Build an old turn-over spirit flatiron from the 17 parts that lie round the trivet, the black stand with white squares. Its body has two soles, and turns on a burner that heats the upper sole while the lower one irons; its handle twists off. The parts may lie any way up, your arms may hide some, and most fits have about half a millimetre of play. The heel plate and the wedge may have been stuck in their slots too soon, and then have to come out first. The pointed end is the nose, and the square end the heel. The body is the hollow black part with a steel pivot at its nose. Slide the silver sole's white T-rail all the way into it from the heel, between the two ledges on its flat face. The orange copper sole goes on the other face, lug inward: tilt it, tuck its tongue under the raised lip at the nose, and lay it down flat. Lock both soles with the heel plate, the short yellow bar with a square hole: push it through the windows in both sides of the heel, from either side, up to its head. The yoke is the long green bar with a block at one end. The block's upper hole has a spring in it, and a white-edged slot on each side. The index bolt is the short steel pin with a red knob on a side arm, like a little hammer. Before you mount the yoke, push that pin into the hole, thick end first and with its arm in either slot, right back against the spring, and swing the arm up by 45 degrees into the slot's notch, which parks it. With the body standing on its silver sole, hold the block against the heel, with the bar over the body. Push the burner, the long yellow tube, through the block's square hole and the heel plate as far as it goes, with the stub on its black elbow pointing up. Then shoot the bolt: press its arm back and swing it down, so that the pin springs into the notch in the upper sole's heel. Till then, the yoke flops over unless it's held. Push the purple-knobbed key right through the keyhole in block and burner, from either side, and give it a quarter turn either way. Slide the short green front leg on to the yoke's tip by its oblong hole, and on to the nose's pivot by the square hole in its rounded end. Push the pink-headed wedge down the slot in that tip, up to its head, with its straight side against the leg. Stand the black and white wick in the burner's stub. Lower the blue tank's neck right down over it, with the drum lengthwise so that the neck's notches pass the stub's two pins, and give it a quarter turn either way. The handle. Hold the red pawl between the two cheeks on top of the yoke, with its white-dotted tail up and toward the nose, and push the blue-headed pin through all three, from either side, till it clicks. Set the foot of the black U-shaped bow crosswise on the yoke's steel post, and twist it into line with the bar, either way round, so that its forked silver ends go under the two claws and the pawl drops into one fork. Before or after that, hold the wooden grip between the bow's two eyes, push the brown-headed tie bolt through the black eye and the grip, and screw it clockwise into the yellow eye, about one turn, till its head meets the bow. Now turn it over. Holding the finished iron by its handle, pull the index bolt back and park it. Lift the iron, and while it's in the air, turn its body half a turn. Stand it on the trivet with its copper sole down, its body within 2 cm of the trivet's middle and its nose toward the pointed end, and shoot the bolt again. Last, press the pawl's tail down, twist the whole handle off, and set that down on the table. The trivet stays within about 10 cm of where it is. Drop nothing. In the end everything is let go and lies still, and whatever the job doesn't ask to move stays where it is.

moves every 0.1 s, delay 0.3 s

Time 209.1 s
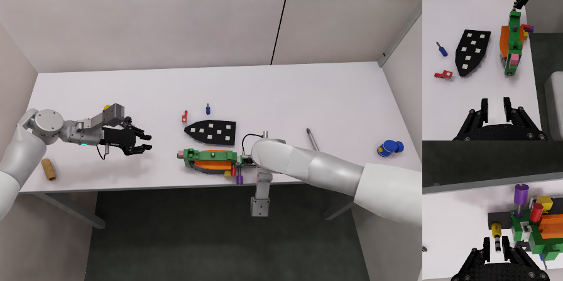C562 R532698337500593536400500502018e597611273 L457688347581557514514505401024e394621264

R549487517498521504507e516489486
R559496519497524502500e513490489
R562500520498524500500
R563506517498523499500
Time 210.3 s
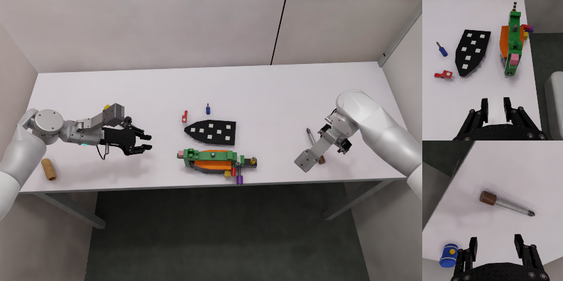C562 R593695351522595521436497577056e608609265 L457688347581557514514505401024e394621264

R559510503502522492500
R550508501502518492500
R542506499502515492500
R530504499502511493500
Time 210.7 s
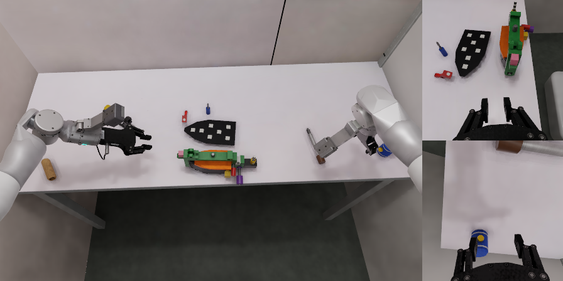C562 R619700353536592514463500593056e604611268 L457688347581557514514505401024e394621264

R521503500502508495500
R510502500501504498500
R503501500
hold
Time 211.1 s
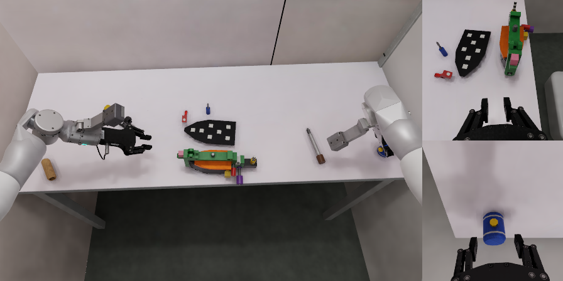C562 R635702353548587509482500598056e599616272 L457688347581557514514505401024e394621264

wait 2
R503508502
R507515502
R509519501
R509518501
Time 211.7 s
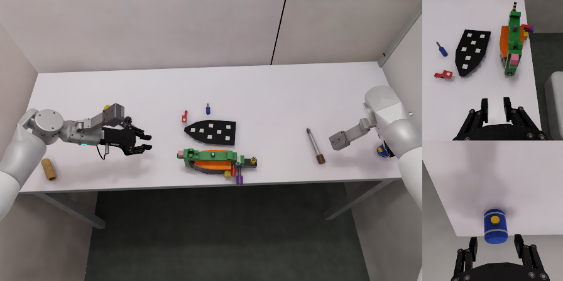C562 R637703353549587508485500599056e598617273 L457688347581557514514505401024e394621264

R508515501
R507512500
R503507500500500500460
R501502500500500500460
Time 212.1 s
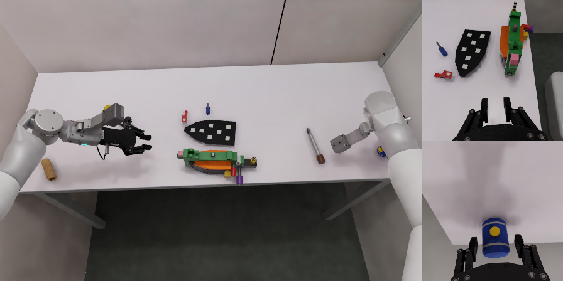C562 R640710354549587508484500599056e593623275 L457688347581557514514505401024e394621264

R500500501500500500460
R500500500500500500461
R499500500500500500461
R500500500500500501461
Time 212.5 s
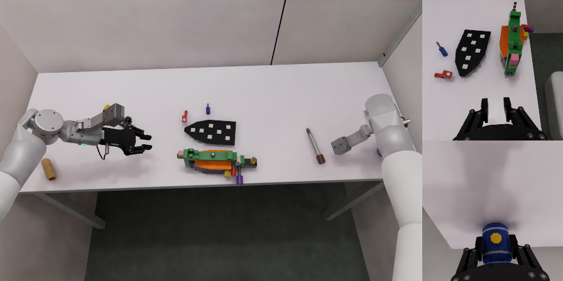C562 R642712354549587508484500599040e590626276 L457688347581557514514505401024e394621264

hold
R500499501
R499500501
hold
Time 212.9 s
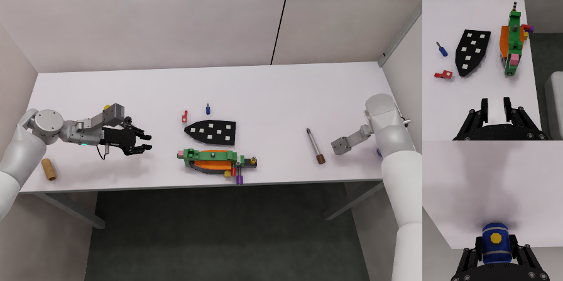C562 R642712354549587508484500599040e590626276 L457688347581557514514505401024e394621264

hold
hold
R499490500
R499481500
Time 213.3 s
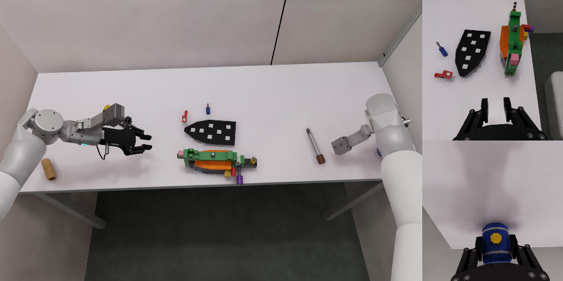C562 R642712354549587508484500599040e590625276 L457688347581557514514505401024e394621264

R501479502
R501483502
R501490500
R501495500
hold
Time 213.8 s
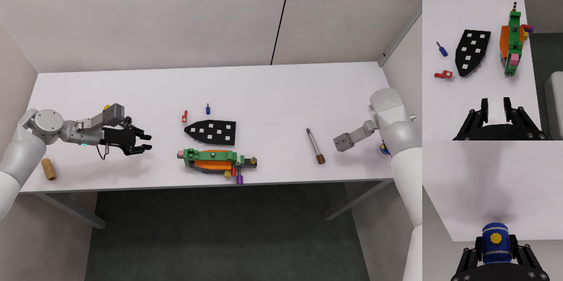C562 R641706354548587508484500599040e594621274 L457688347581557514514505401024e394621264

hold
hold
R487496500502502508490 L509498490504500492500
R473494500503503516490 L518497480508499484500
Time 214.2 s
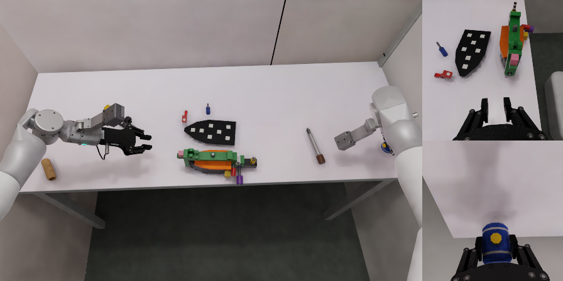C562 R641705354548587508484500599040e596619274 L457688347581557514514505401024e394621263

R455487502505503526490 L517502475506499486500
R441484502507503533490 L515502478504499489500
R437479501508502533490 L509499488502499494500
R436479498507500532490 L502502494
R436479496506499530490
